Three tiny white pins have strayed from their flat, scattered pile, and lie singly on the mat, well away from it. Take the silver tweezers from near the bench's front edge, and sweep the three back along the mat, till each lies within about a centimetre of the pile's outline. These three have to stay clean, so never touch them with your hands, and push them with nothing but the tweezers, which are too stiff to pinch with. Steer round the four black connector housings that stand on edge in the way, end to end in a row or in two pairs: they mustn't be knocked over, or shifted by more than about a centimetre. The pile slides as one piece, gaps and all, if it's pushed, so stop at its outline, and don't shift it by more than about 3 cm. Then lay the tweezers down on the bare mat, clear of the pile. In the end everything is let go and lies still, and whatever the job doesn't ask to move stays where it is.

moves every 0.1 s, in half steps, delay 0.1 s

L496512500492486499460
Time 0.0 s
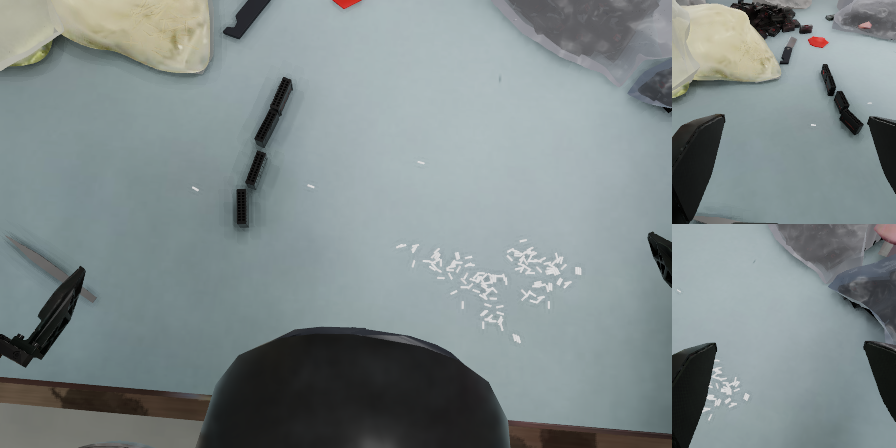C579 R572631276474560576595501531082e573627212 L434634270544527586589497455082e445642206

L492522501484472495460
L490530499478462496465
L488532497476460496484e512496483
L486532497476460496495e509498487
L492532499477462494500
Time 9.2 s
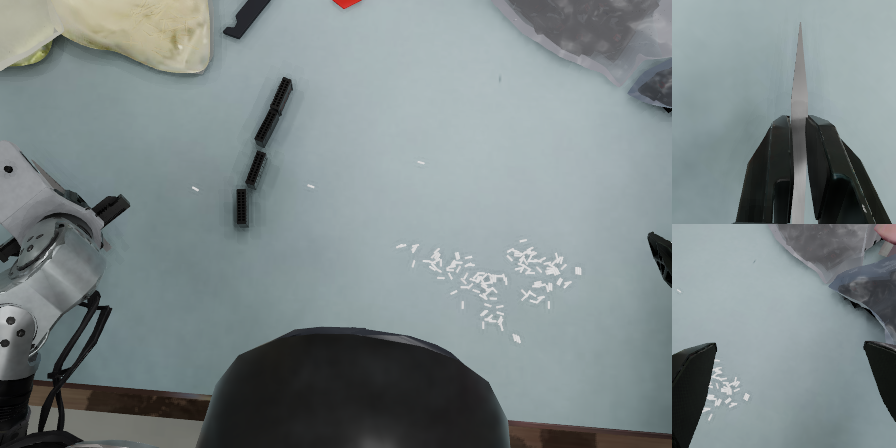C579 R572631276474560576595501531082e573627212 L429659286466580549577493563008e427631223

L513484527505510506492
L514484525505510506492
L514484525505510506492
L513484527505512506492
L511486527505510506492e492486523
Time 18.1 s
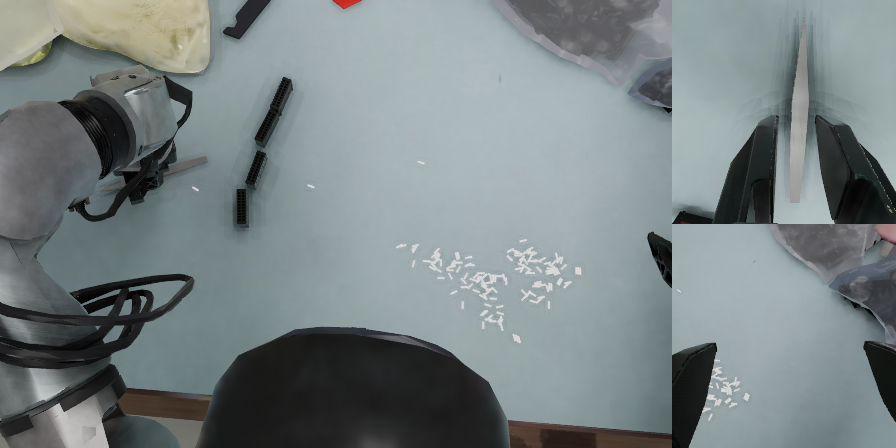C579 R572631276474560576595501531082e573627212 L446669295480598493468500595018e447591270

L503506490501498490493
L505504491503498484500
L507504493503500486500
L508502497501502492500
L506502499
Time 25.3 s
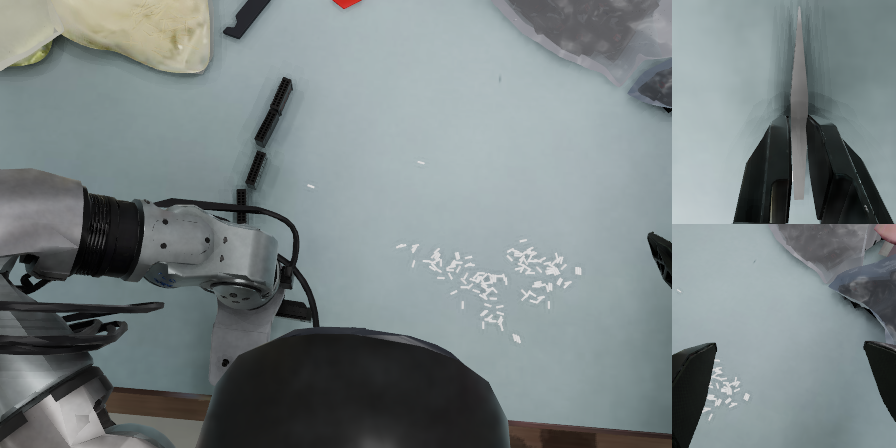C579 R572631276474560576595501531082e573627212 L477670260498599485401500512009e440598267

L501500490
L501500492
L501500494
L502500496
hold
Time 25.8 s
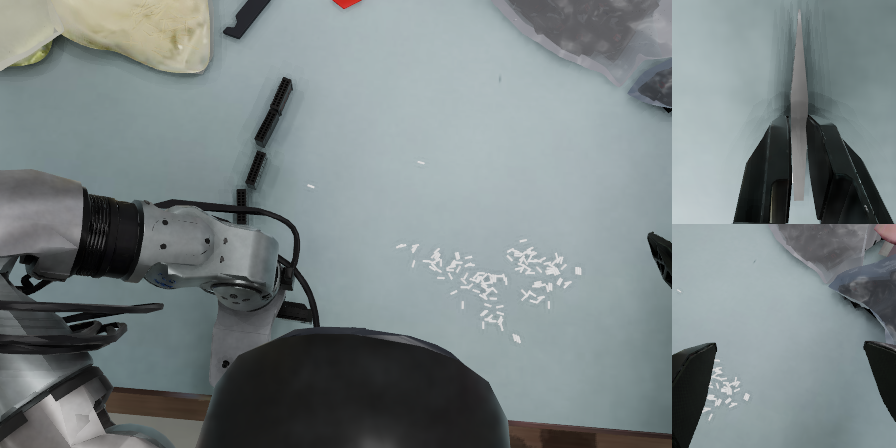C579 R572631276474560576595501531082e573627212 L478670260498599485401500513009e440598267

hold
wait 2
L508500499
L514500499500502500500
L522500498
L524502500502502502500
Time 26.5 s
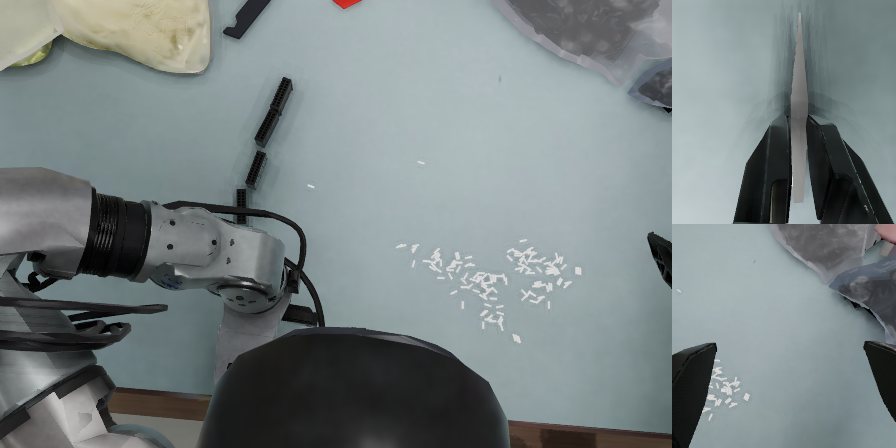C579 R572631276474560576595501531082e573627212 L479670259498599484401500514009e441599268

L528502501502504502500
L530500501
L520500504
L522500504502498500500
L526500504
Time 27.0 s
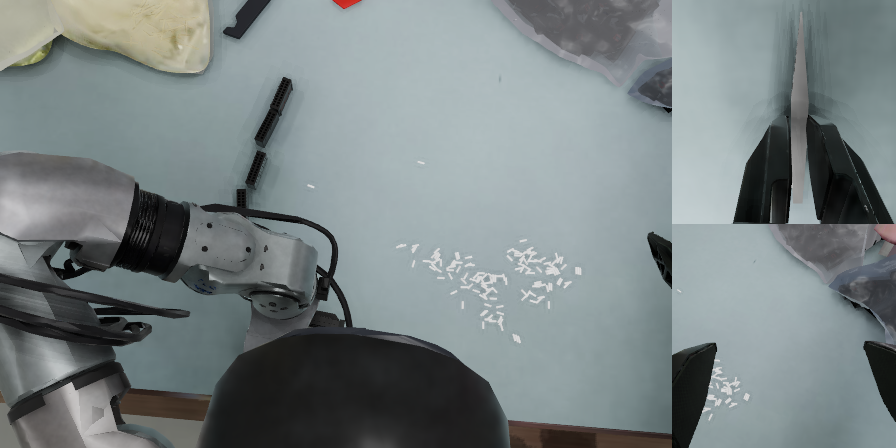C579 R572631276474560576595501531082e573627212 L485670258497599484401500517009e447601271

L530500503502500498500
L530500503
L532498503
L534498503502496500500
L529498505
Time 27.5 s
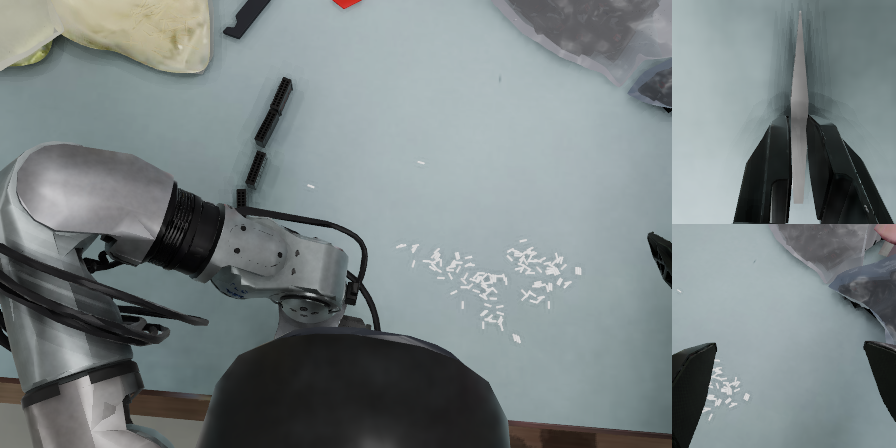C579 R572631276474560576595501531082e573627212 L492671257497599484402500518009e452603273

L529500505502492500500e516516505
L531500505502488500500e518518502
L537498505502488500500
L531496507502490500500
L529498509502486500500
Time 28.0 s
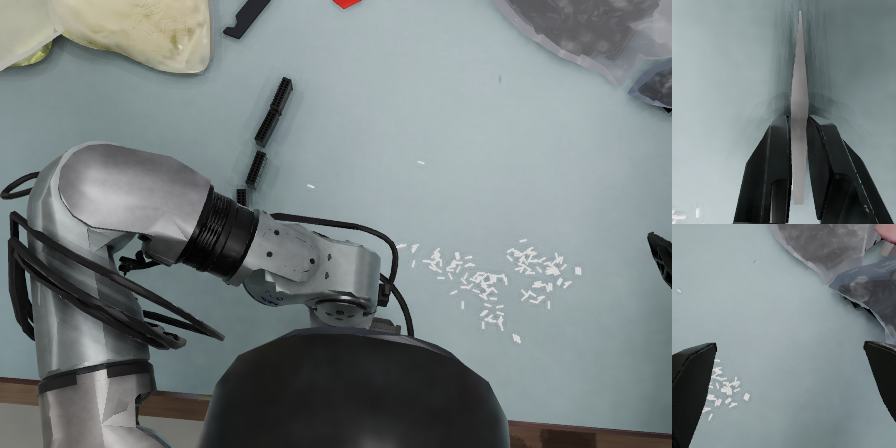C579 R572631276474560576595501531082e573627212 L498671256497599483401500513009e458606274

L531498509502482500500
L537498509502480498500
L531498507502482498500
L531498509502480498500
L533498511504480500500
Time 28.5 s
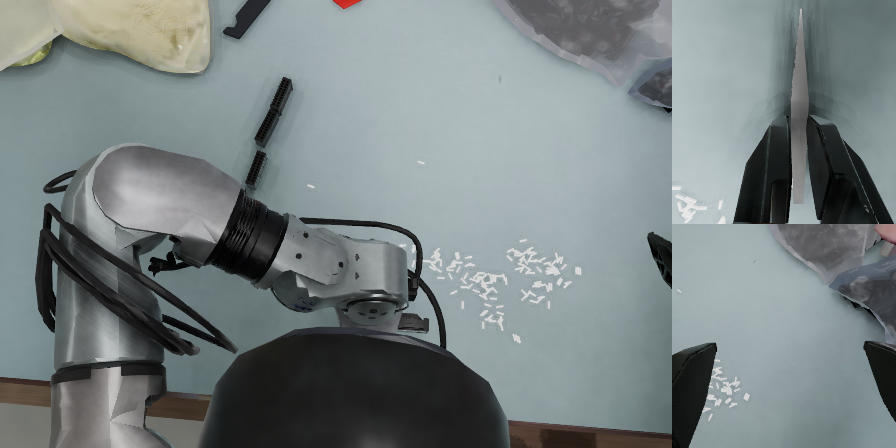C579 R572631276474560576595501531082e573627212 L504671256499598483400500502009e463608274

L535498513504478500500
L529498511502480500500
L525498514502480498500
L525496514502482498500
L527496514504482498500
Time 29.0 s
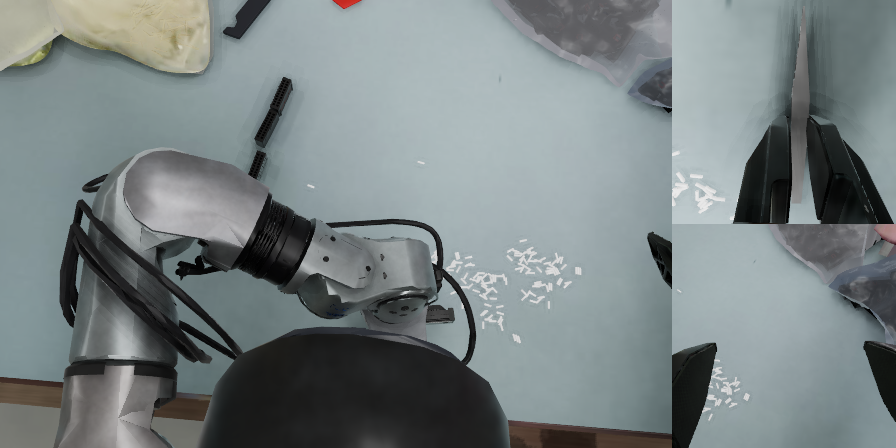C579 R572631276474560576595501531082e573627212 L510671257501599483401499487009e467610274

L525496512502484498500
L521498512502484498500
L519498512502484498500
L519496510504486500500
L519496512504486498500
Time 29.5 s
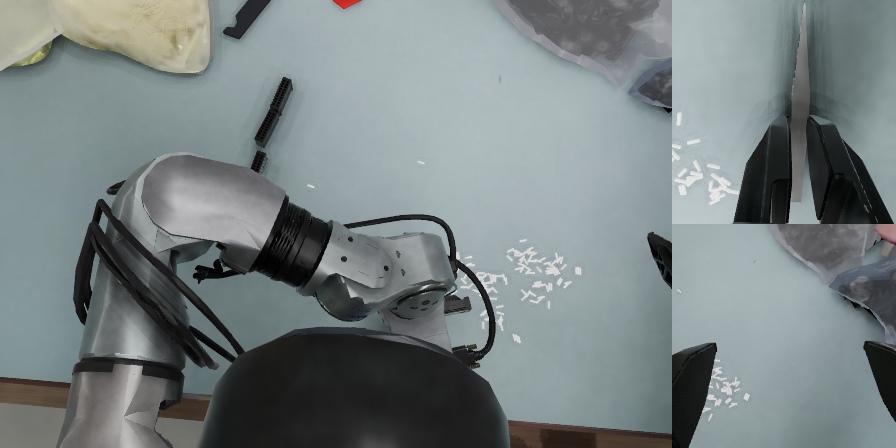C579 R572631276474560576595501531082e573627212 L514671258502599483403498477009e470611274

L517496512502488498500e506512497
L515498513502488498500
L517496512504488498500
L517496514506488497500
L517496514504488498500
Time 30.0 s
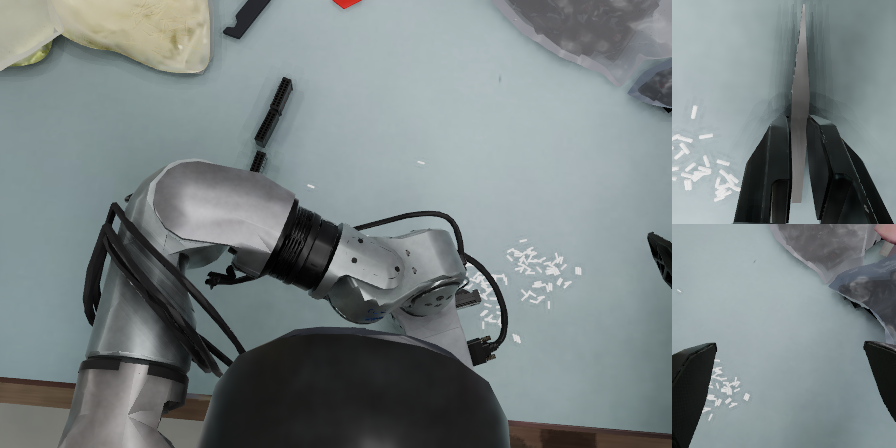C579 R572631276474560576595501531082e573627212 L516671258503598482405497470009e471613273

L515496515504488498500
L515498513504488498500
L515498511502486498500
L515496513502486498500
L515496513502486498500
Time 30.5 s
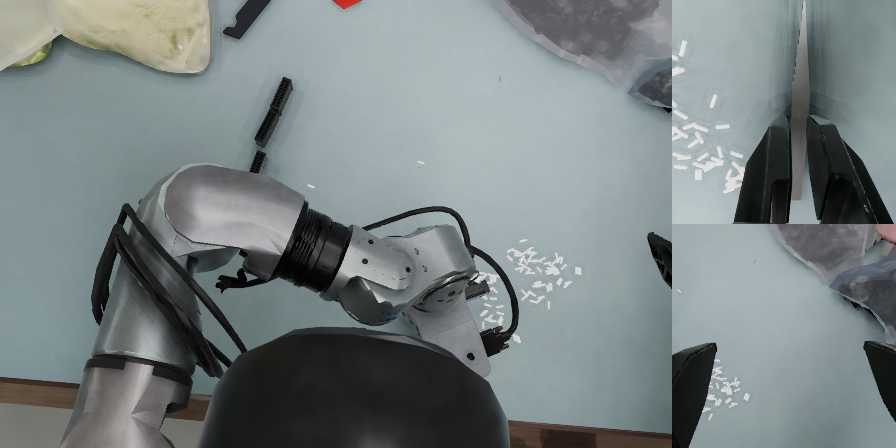C579 R572631276474560576595501531082e573627212 L518671260504599484407497463009e473613273

L513496511504490498500
L511498509504494498500
L507496507
L507496505
L505498506
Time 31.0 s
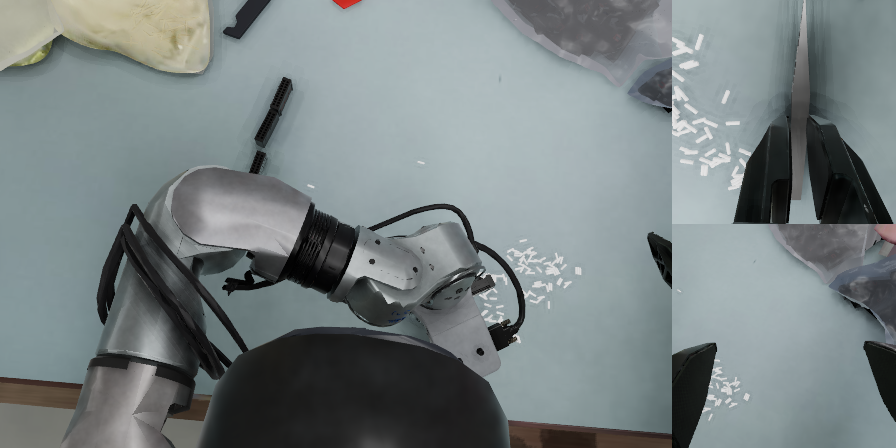C579 R572631276474560576595501531082e573627212 L519671260504599484409497458009e474614272

L505496506
L505496506
L502498504
L502498504
hold
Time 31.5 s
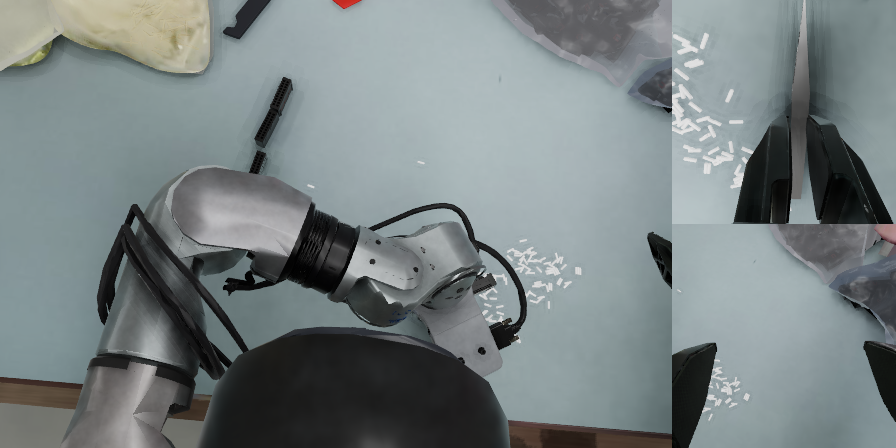C579 R572631276474560576595501531082e573627212 L520671261505599485409498458009e474614272

L504500504
L509500505
L506500503506500501500
L504498502512500505500
L501500494525500512500
L501502486534500517500
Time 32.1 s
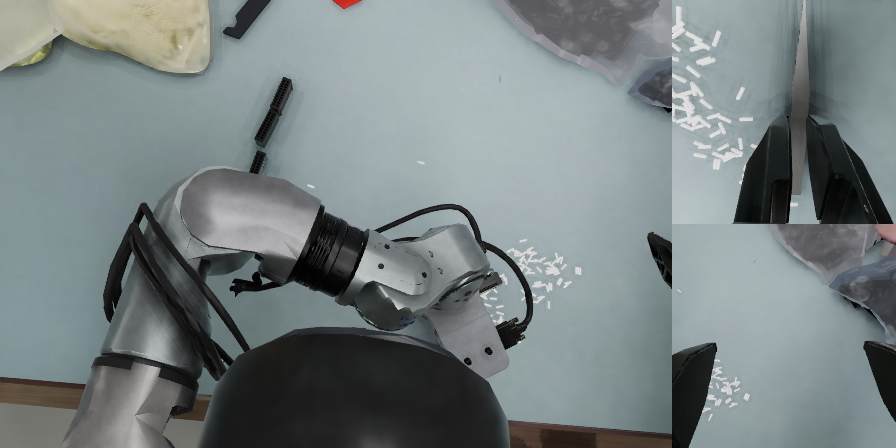C579 R572631276474560576595501531082e573627212 L521670261503600491410499457009e477613272

L497504492525500512491
L492504503513496507491
L493504507504498504492
L492504505502498504492
L494504505502498502492
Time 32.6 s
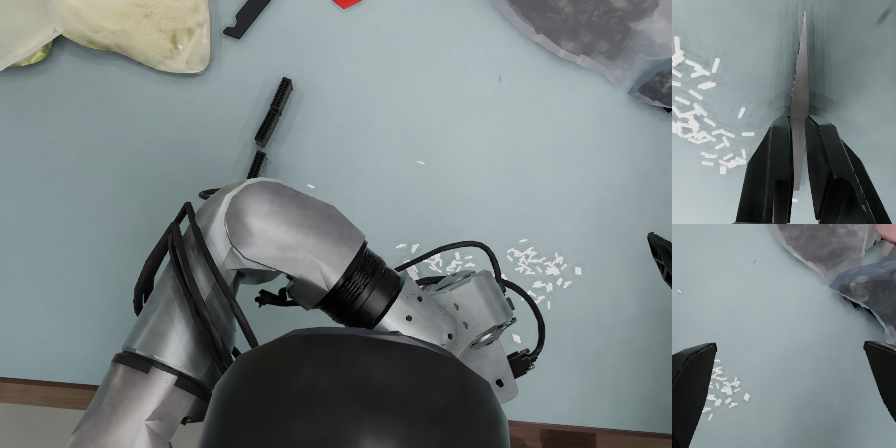C579 R572631276474560576595501531082e573627212 L522670259499600501409500458008e483612270

L492492505
L492480503
L494482499
L492488501
L483494510498498500492
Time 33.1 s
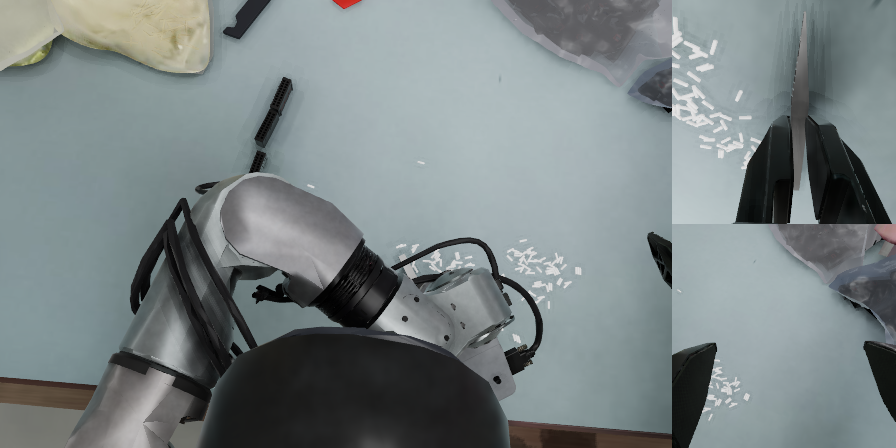C579 R572631276474560576595501531082e573627212 L520668260498600503410500457008e482610271

L477494514
L477494512498498500492
L477494514
L483494510498500500492
L483496510498498500492
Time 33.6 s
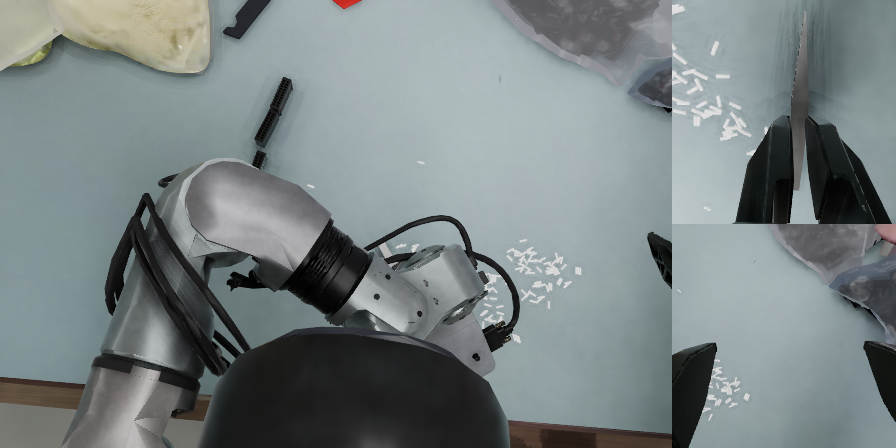C579 R572631276474560576595501531082e573627212 L514667265497600503412499453008e476609273

L479496512
L475498514500496500492
L475498514500498498492
L477498512498496498492
L477500514
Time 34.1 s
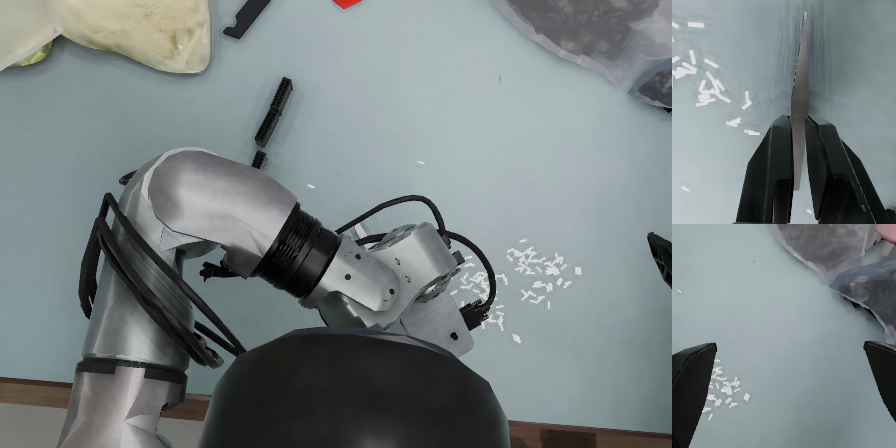C579 R572631276474560576595501531082e573627212 L509667269497600504414499449008e471608274

L479500512498498500493
L485500507
L484500505498498500492
L481500512498496500492
L477500514498496500493
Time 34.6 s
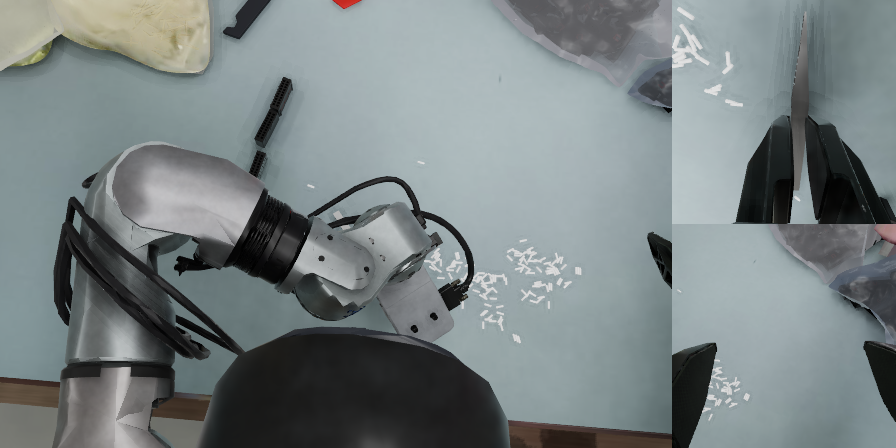C579 R572631276474560576595501531082e573627212 L504666273496600504416499445008e465607275

L477500514498496498492
L477500514498496498492
L477500514498496498492
L479500514500496500493
L487500509
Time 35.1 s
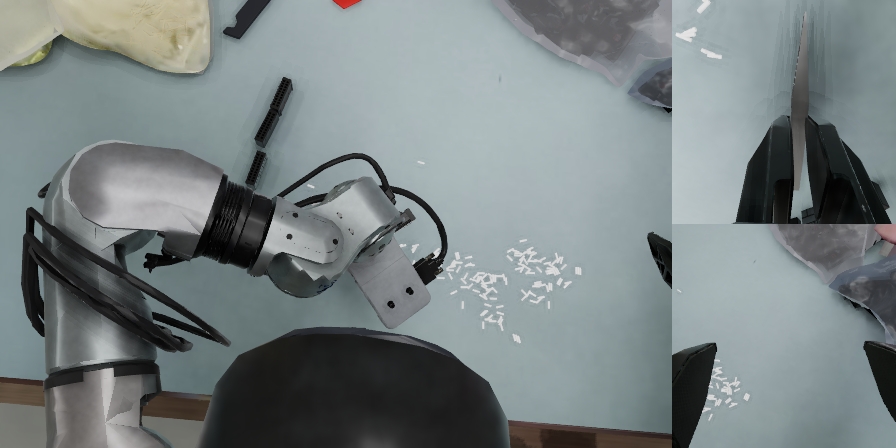C579 R572631276474560576595501531082e573627212 L498666277496600503419499441008e459606274

L489500509
L485500511500498498493
L483500514
L485500511500496498492
L489502511
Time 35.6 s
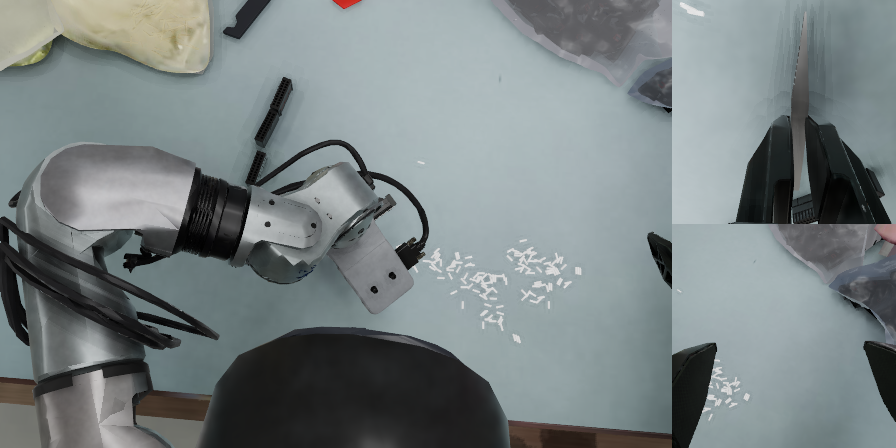C579 R572631276474560576595501531082e573627212 L494666280496600503421499439008e455605274

L489502511498498500493
L491500509500498500493
L491500507
L491500507500498500492
L492500505
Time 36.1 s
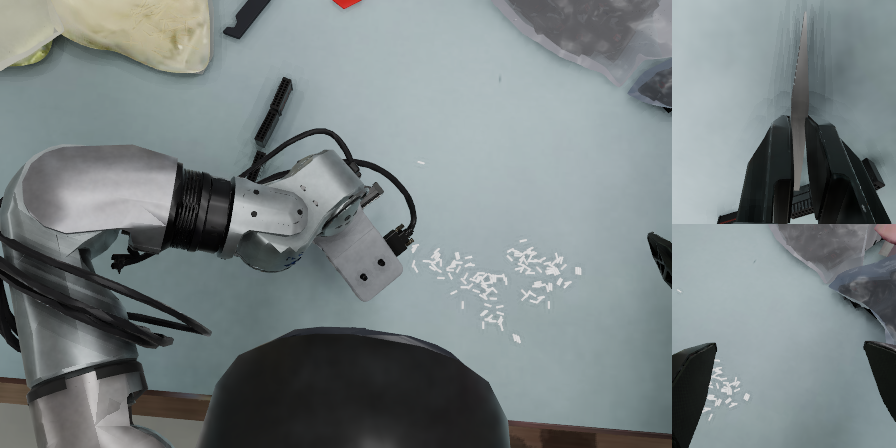C579 R572631276474560576595501531082e573627212 L491666282496600503423499437008e453605273

L496504502
L498508502e494514497
L500510500498500498493e496516496
L504508502
L504502504
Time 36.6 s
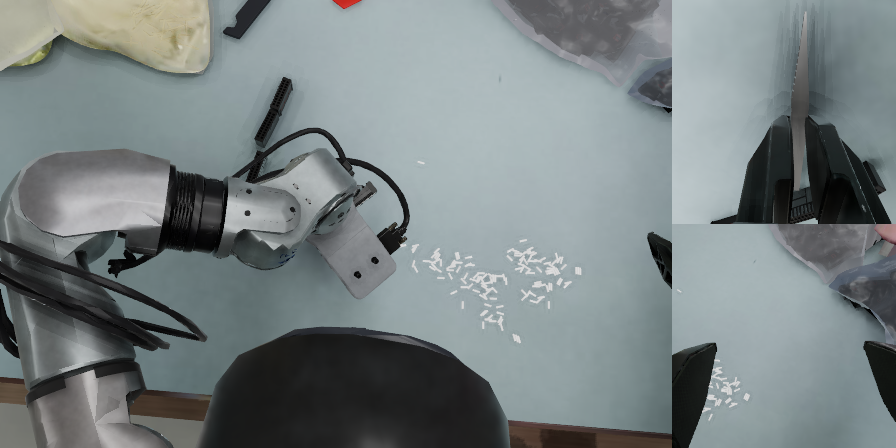C579 R572631276474560576595501531082e573627212 L490668282496600502423498436008e452606273

L504506502
L504508500498502496492
L504508500
L504506500498502498508
L506502501
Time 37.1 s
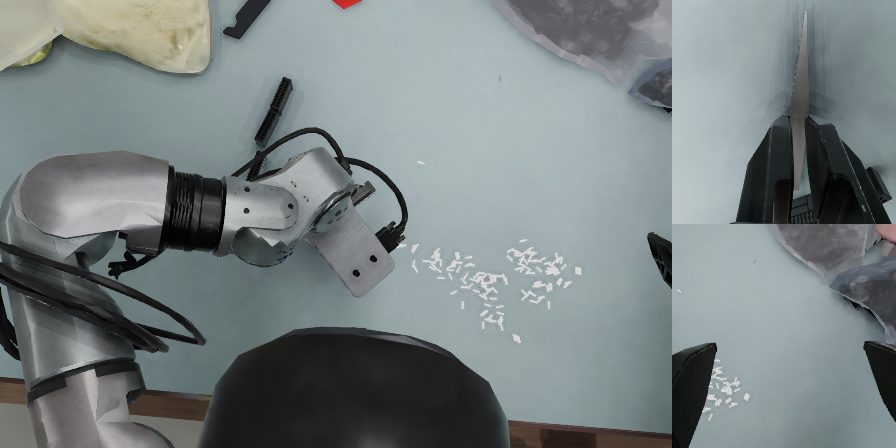C579 R572631276474560576595501531082e573627212 L490670282497600501423498436008e451607272

L506502501500502498514
L506502501
L506502499500502500496
L506500499502500500489
L504500502507500505493
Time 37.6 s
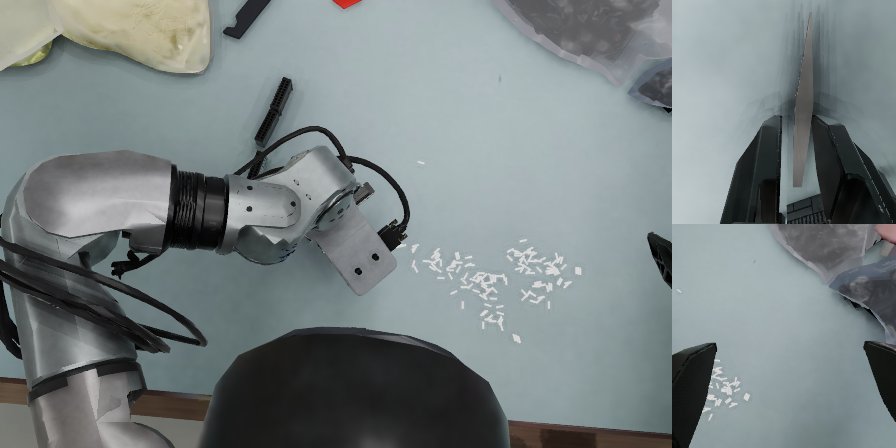C579 R572631276474560576595501531082e573627212 L491670283497600502423499436013e452608273

L504500502511500509500
L504498502509502507500
L500498502504500504500
hold
hold
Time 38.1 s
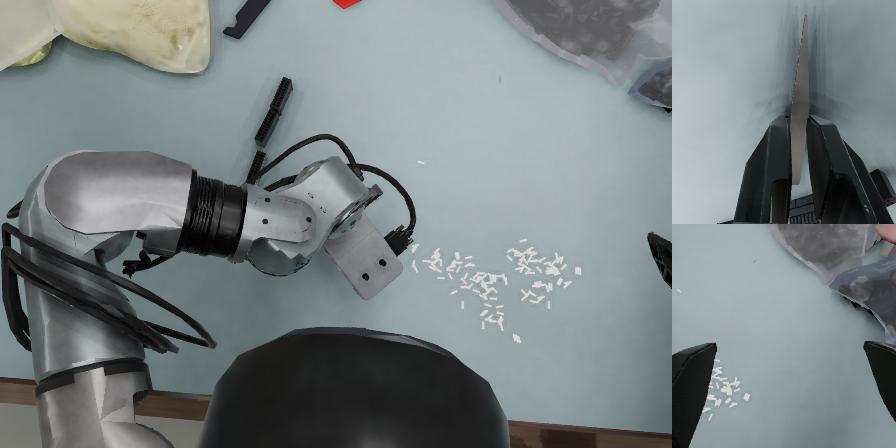C579 R572631276474560576595501531082e573627212 L492670283493600506423499436009e455608273

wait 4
L509500505
L515500511
L520500518500498498500
L520498522
L522498522
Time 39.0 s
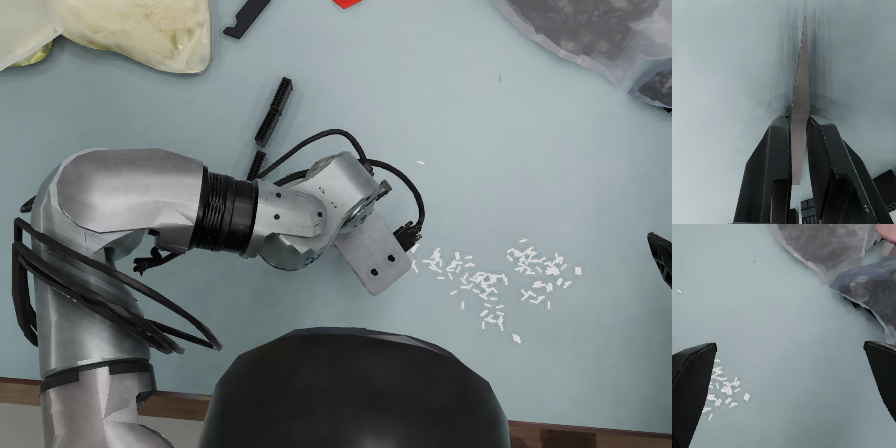C579 R572631276474560576595501531082e573627212 L495670285493600507423499436009e457608274

L524498524
L518498518
L518498518498502498500
L522498520498508498500
L526498522498510498500
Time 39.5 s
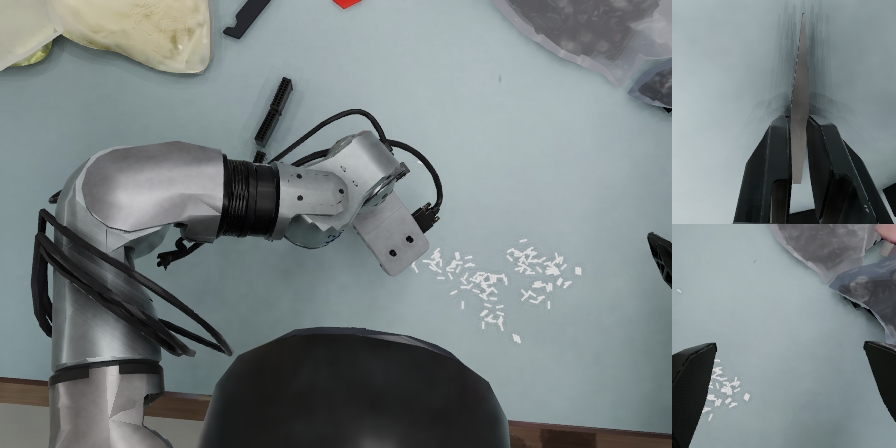C579 R572631276474560576595501531082e573627212 L499670289493600507422499438009e461608274

L526498522498514498500
L526498522498518498500
L526498524498520498500
L518498516500514498500
L516498517500522500500
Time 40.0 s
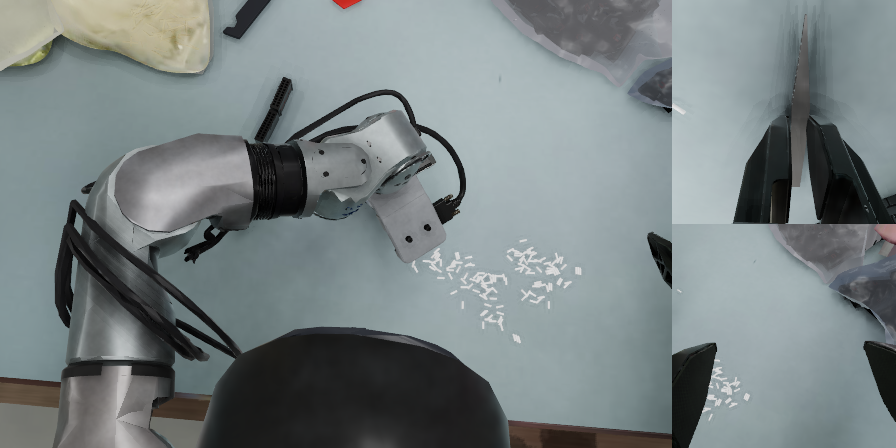C579 R572631276474560576595501531082e573627212 L505671294495600506414499449009e466609274

L517498514500534500500
L517498514502542500500
L513500511500544500500
L511500507500546500500
L507500505500546500500
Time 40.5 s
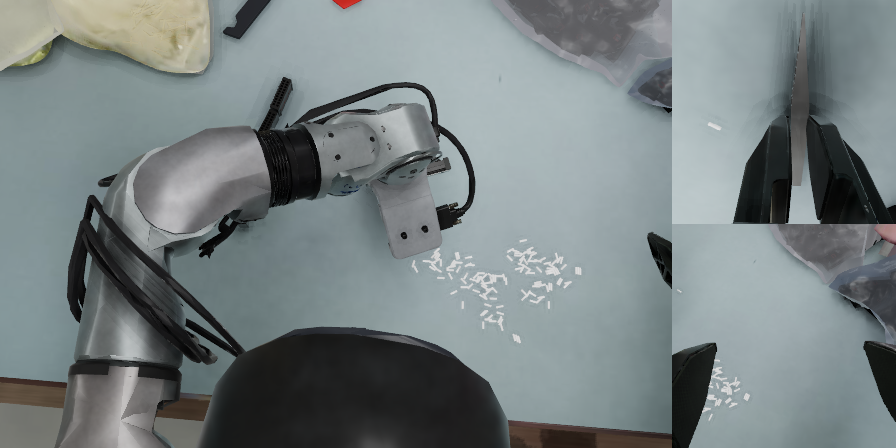C579 R572631276474560576595501531082e573627212 L509671296497600507403499477009e469608274

L502498504500546500500
L502500504500546500500
L500500502500546500500
L500500502500546500500
L498500500500544500500
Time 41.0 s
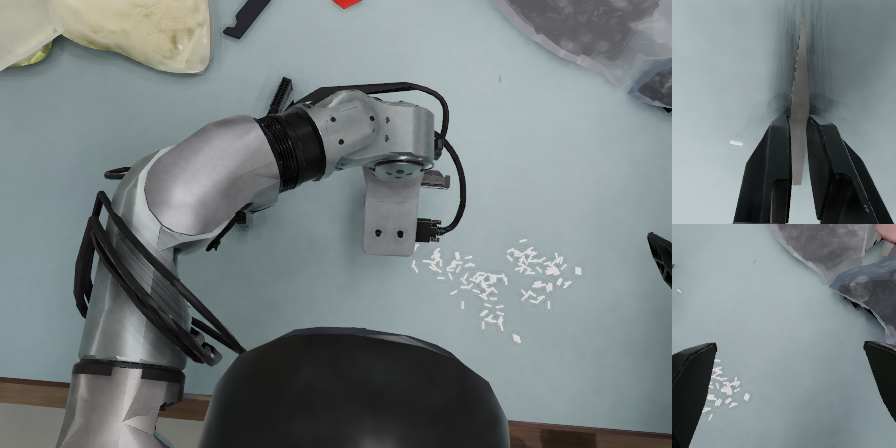C579 R572631276474560576595501531082e573627212 L510671296501600508401500513009e471607274

L498500502498544500500e510504499
L496500502498544500500e512504497
L498498502498544500500
L496500500498546500500
L494500501500546500500
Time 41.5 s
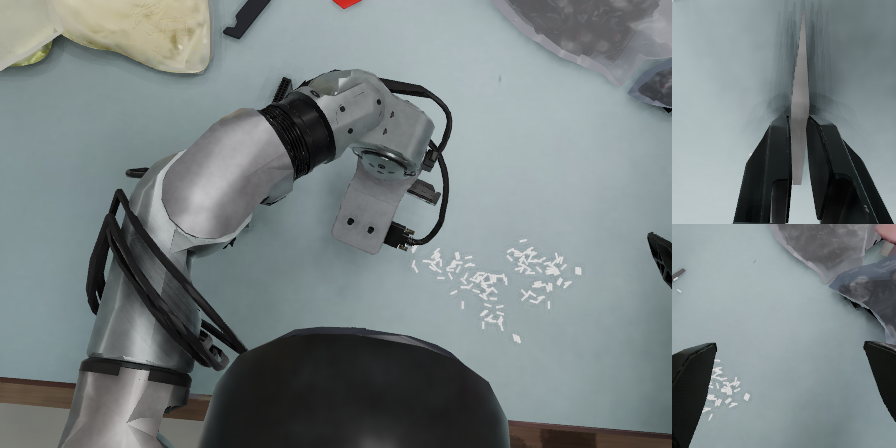C579 R572631276474560576595501531082e573627212 L511670296504600507410501543009e474607274

L490500503500544502500
L490500503500544502500
L492500503500544504500
L488502505500544504500
L490502505500544504500
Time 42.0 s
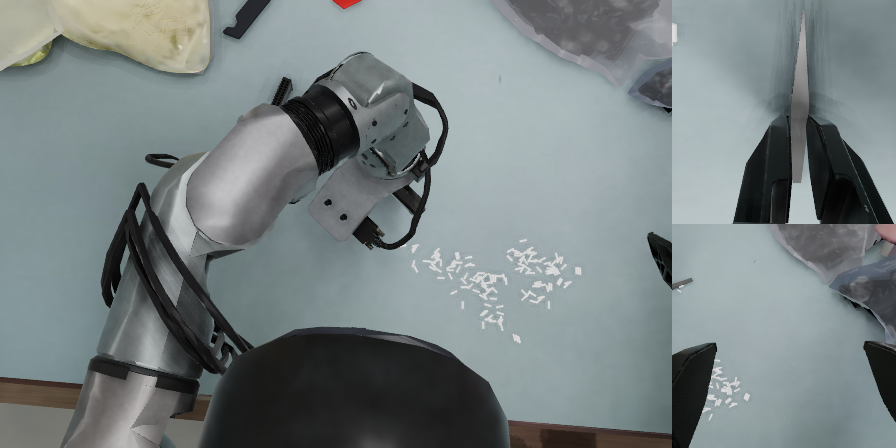C579 R572631276474560576595501531082e573627212 L512670295508600505431502573009e478604273

L489502507502544504500
L490502505502544502500
L492502505502544502500
L490502505502544502500
L493500507502544502500
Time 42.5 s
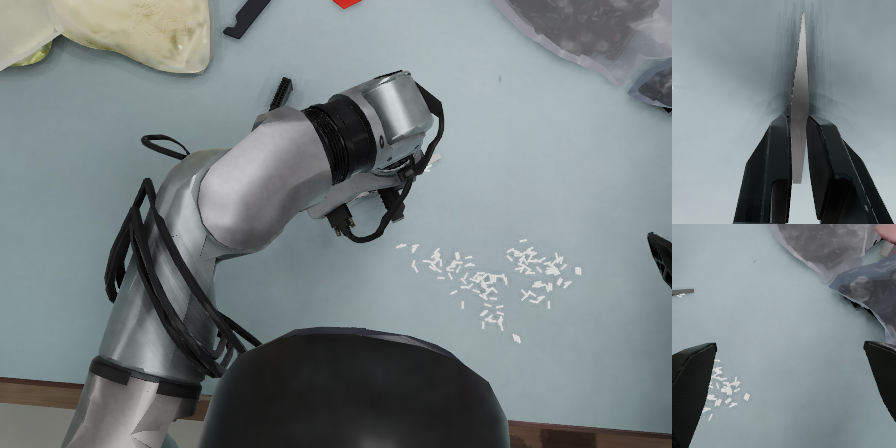C579 R572631276474560576595501531082e573627212 L511670295509600502460502592009e480601273

L492500505500544502500
L492500505502544502500
L494502501502546502500
L494502499502546502500
L493500489502542502500
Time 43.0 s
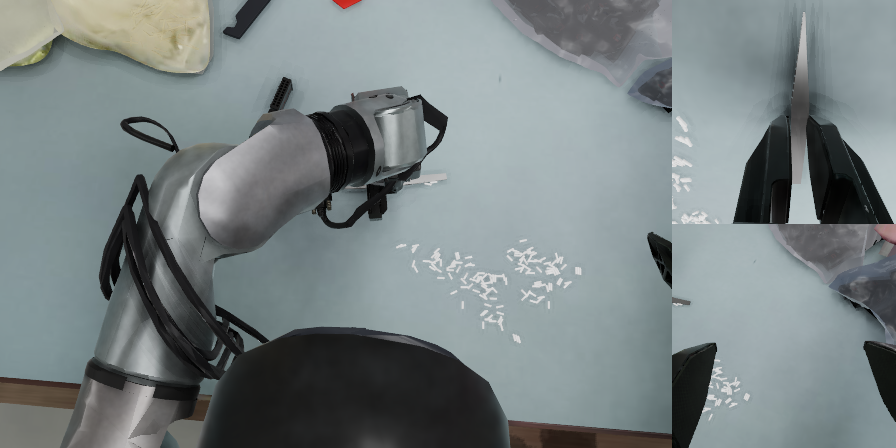C579 R572631276474560576595501531082e573627212 L511671294509600499499501600009e479598273

L492500481502536502500
L492500479500526500500
L492502483500514500500e506476495
L493500485e508476495
L492502481500500500500
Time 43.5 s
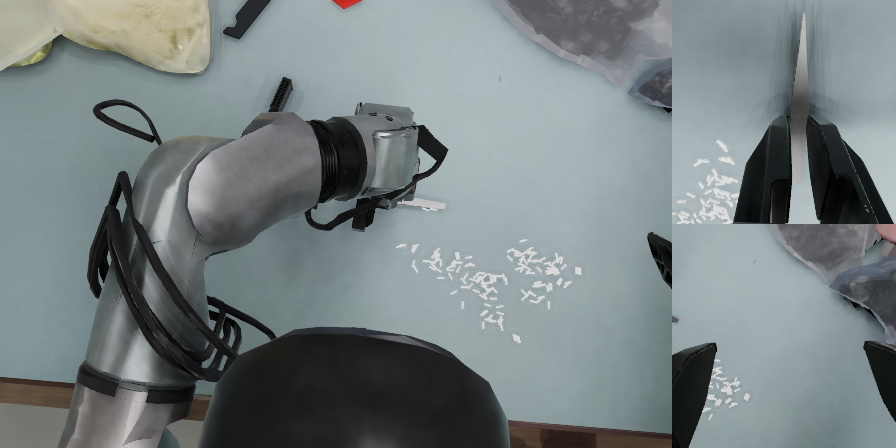C579 R572631276474560576595501531082e573627212 L511670289509600498519500598009e478595273

L490504481
L491502485
L493500487
L495500492
L495500492
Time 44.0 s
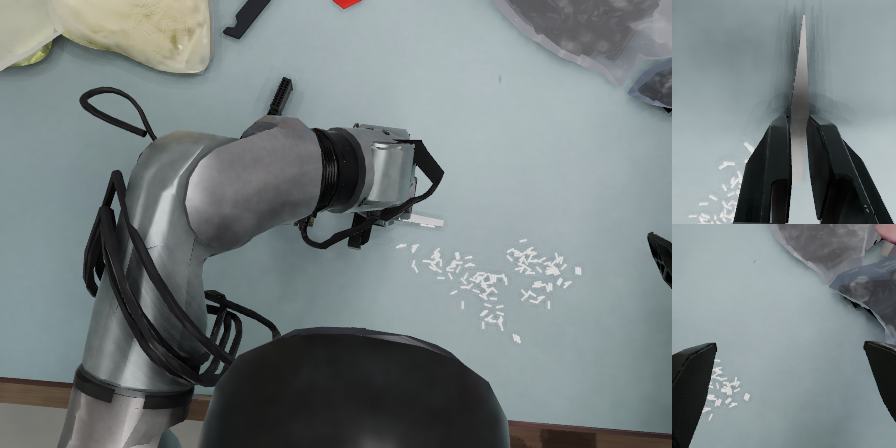C579 R572631276474560576595501531082e573627212 L510671285509600498520501598009e478593273

L497500492
L495500490498494500500
L495500492498492500500
L495500492498492502500
L495500492498492502500
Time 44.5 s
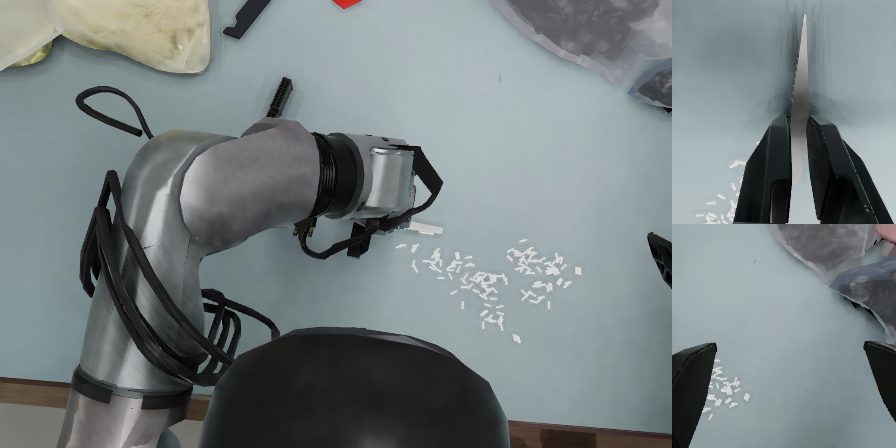C579 R572631276474560576595501531082e573627212 L510671283509600498518500598009e477592273

L495498490500492500500
L497498490500492500500
L497500490498492500500
L497500492500492500500
L497500492500492500500
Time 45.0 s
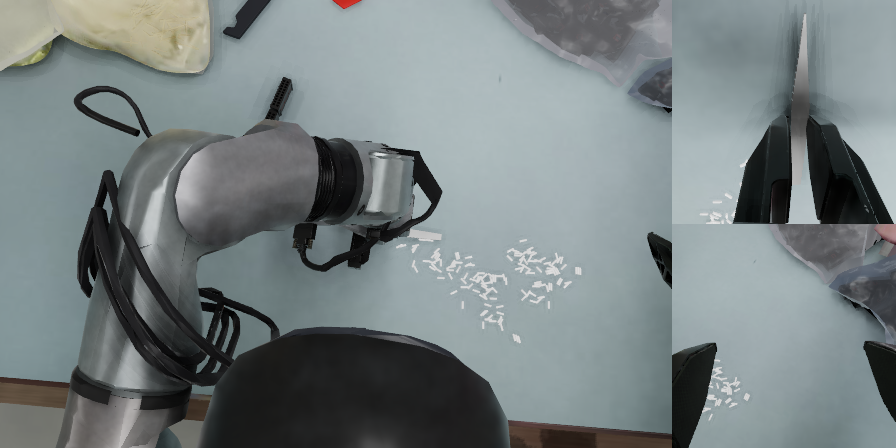C579 R572631276474560576595501531082e573627212 L509671281509600498515501599009e477592273

L495500490498492500500
L496498496498494500500
hold
hold
hold
